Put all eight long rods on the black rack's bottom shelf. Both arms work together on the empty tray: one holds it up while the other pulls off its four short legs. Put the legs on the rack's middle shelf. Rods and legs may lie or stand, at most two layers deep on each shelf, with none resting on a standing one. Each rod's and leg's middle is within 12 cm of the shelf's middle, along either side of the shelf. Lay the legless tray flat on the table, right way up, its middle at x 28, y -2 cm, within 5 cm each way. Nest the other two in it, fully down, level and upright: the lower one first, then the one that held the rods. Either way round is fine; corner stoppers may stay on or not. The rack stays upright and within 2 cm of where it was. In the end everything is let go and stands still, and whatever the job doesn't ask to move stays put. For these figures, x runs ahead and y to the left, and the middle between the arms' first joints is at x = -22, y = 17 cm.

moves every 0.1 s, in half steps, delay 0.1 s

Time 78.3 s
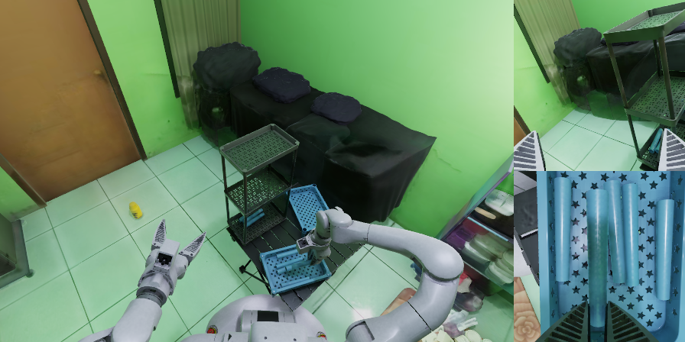C546 R566776381499600502469497595015e628670329 L448676359504533594595528487119e411689224

R479498526510492506490
R481498527510494506490
R482500523510494506490
R480502522510494506490
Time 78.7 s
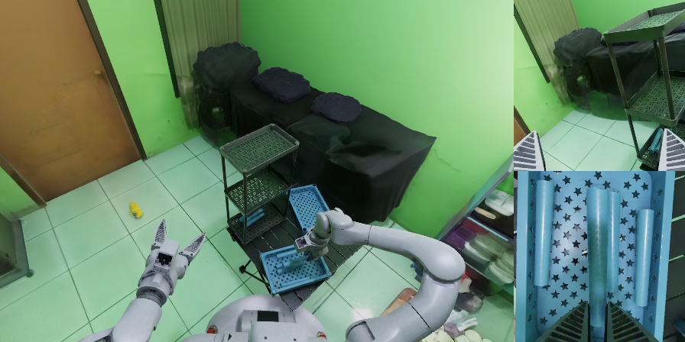C546 R562775387494599511465488593015e630671328 L448676359504533594595528487119e411689224

R480502522510492506490
R480502522511492504490
R480502522510494506490
R480502522510494506490
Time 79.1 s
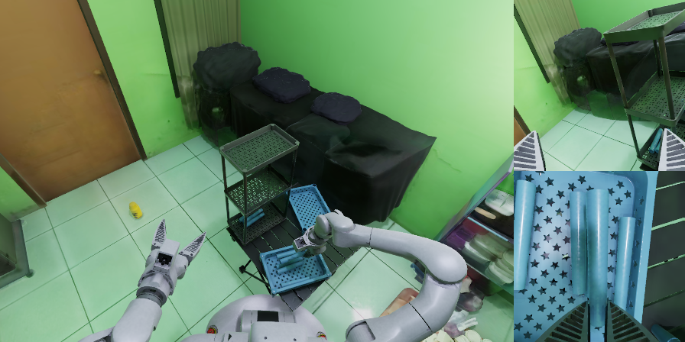C546 R558775391490598517461480590015e631673327 L448676359504533594595528487119e411689224

R482502523510494506490
R481504521509494506490
R483504521509494506490
R483504521511492504490
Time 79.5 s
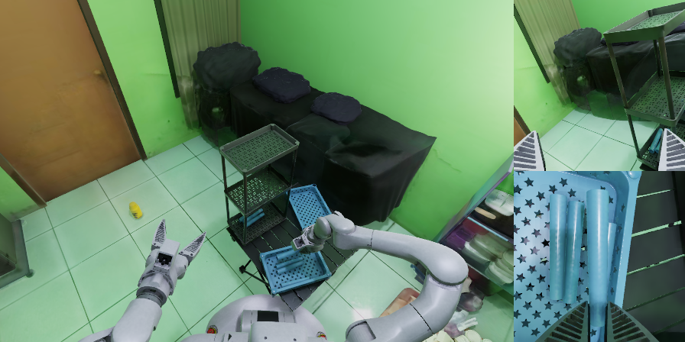C546 R554775397485596525459471586015e632675327 L448676359504533594595528487119e411689224

R483504521510492506490e512526498
R482506519510494506490e512530498
R481504521509494506490
R483502521509494506490
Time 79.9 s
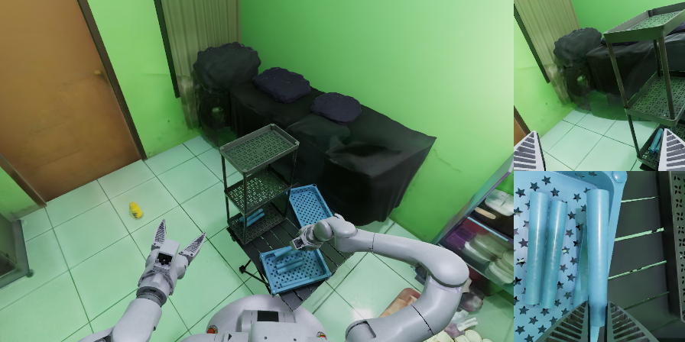C546 R551776401481593530456464582015e634678326 L448676359504533594595528487119e411689224

R482500525510494506490
R482502525510494506490
R481504521510494506490
R483506521510494506490
